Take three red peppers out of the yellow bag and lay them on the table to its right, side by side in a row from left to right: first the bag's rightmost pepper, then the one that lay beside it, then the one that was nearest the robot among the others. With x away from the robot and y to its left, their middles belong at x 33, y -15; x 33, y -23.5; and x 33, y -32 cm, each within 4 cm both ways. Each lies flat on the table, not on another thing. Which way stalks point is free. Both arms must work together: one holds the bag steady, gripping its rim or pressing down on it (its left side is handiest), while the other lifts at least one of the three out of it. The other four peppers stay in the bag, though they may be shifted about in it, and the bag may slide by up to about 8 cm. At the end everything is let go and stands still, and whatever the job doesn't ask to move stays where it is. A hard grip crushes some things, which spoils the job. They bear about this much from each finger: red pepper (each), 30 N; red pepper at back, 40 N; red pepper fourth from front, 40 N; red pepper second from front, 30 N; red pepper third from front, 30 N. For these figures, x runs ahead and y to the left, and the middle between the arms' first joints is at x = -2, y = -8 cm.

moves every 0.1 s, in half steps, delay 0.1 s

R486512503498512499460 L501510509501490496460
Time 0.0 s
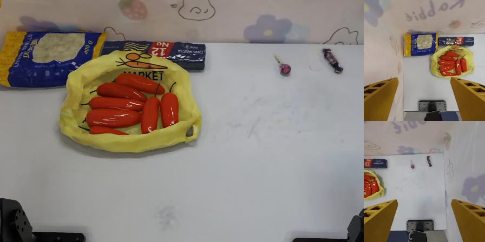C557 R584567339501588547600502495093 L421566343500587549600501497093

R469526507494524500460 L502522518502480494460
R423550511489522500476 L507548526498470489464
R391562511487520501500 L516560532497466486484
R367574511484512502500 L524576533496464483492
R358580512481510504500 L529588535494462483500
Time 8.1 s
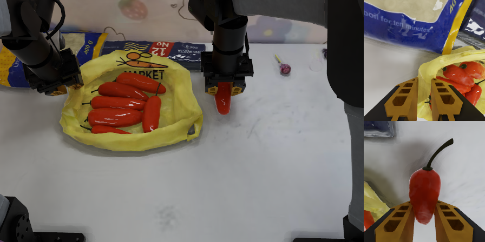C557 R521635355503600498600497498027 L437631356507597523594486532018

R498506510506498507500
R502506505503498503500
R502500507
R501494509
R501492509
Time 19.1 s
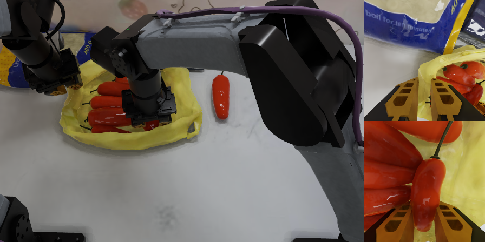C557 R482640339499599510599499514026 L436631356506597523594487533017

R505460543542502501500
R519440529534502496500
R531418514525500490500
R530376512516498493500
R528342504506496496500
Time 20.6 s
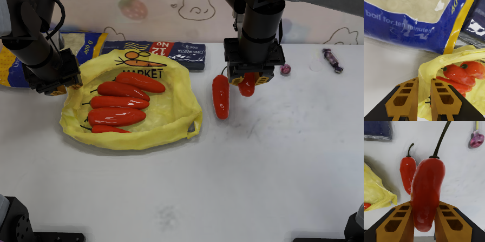C557 R534621352502600506600498500026 L436631356506597523594487533016

R522562526516500508500
R503562520514498508500
R498546516510498506500
R499538513505500504500
R500530506501500503500
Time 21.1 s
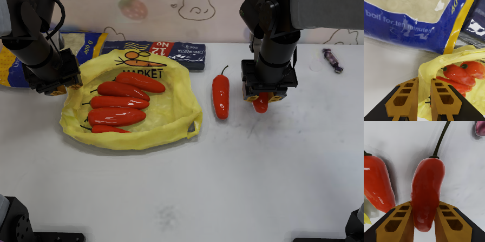C557 R541635351501600506600499499026 L436631356506597523594487533016

R501528498498500499500
R501516498
R499506502
R498498506
R498498506
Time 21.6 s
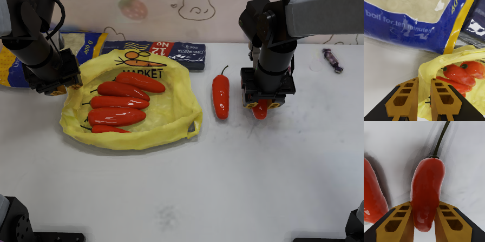C557 R542640351502600504600498499026 L436631356506597523594487533016

R499498504
R499498504
hold
hold
hold
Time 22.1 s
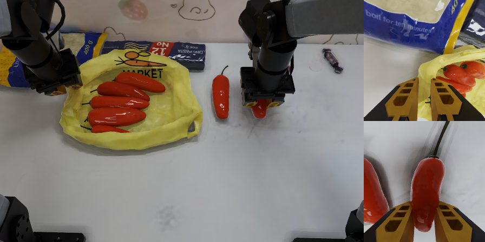C557 R541640351502600505600498499026 L436631356506597523594487533016

hold
R501498492497500501540
R504498484494500500540
R511476472487500495540
R516452459481500493528
R510406459480496497518
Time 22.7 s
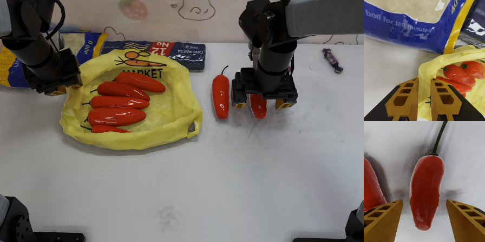C557 R542640350503600502600497499081 L436631356506597523594487533016

R500366468487490501505
R463348479496464516500
R432350476502440529500
R407394464500418534500
R390436451499402536500
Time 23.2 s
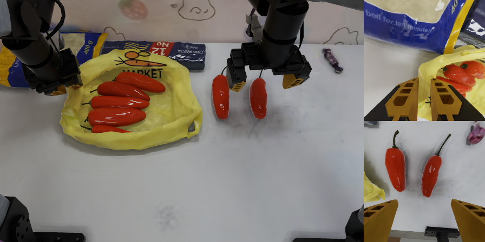C557 R537620350496600500599504515092 L436631356506597523594487533016

R392464437493398536500
R397470433491398535500
R401470434491400535500
R399478433487400534500
R403486430484402530500
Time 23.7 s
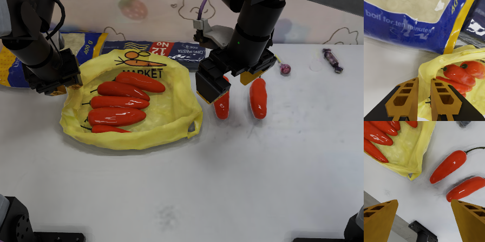C557 R518615341479597490570522568092 L436631356506597523594487533016

R406488427482402530500
R411484425482402530500
R414482424480402531500
R409486431482408530500
R407490436485414528500
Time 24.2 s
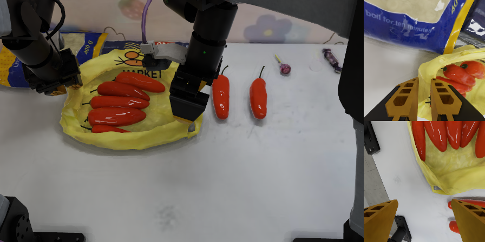C557 R499615332476592470515534593092 L436631356506597523594487533016

R406516455488438521500
R408540473492460516500
R434550481490480505500
R456548485490492498500
R472524489493498502500
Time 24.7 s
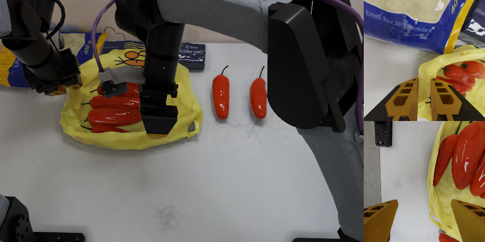C557 R482624328480589460482537591092 L436631356506597523594487533016

R480502490494500504500
R485490490496500505500
R485490488494500504500
R485490488494500504500
R485490488494500504500
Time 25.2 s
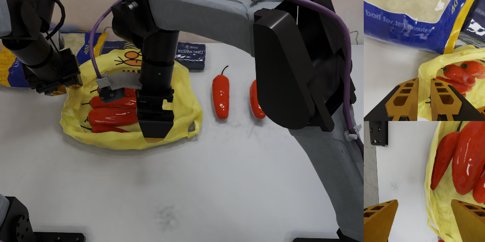C557 R481626328480589459482538591092 L436631356506597523594487533016

R488492487
R494498487
R500502489
R504502495
R506500496
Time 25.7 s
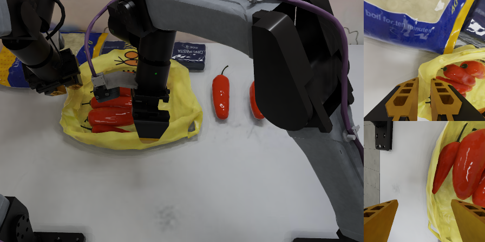C557 R479625327478588458480538590092 L436631356506597523594487533016

R505498498
R505498498
hold
hold
hold
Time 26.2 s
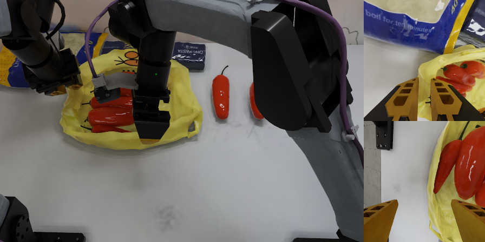C557 R479625327479588457481540590092 L436631356506597523594487533016

hold
R489516500505498504500
R478536500508498507500
R482550491507496505500
R487554484504496501500
R491542490500496500500
R496534500499496497500
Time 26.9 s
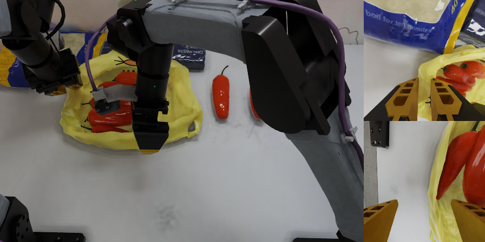C557 R479631324480587456480541589092 L436631356506597523594487533016

R494526517498498495500
R490516526496498494500
R486506535
R489508539
R488510542502498501500
